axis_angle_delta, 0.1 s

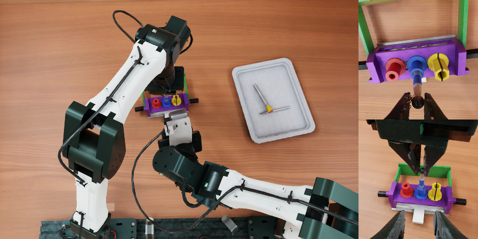R 267 44 147, 89 22 -40, 23 -97 -1, 24. L 367 64 115, 0 0 -100, -2 -100 0, 10. Camera 17 19 892, 33 1 -95, -2 -100 -2

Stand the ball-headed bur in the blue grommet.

right position: 0.0 0.0 0.0; gripper: 2.3
left position: -0.1 0.2 -0.1; rotation: 0.09 0.00 -1.00 1.1; gripper: 0.7
